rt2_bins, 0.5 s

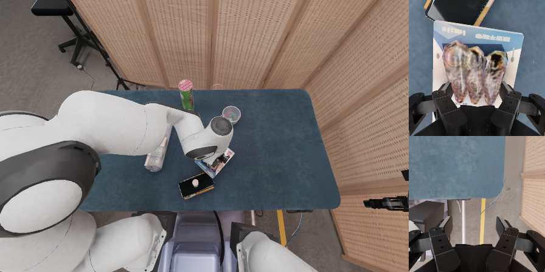R 229 -536 304, 0 0 -100, 14 -99 0, 64. L 374 -11 74, -1 2 -100, 47 88 1, 67. Camera 149 0 854, 38 6 -92, 15 -99 -1

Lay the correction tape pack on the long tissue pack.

0 128 128 128 128 128 128 65 139 170 132 129 127 148 173
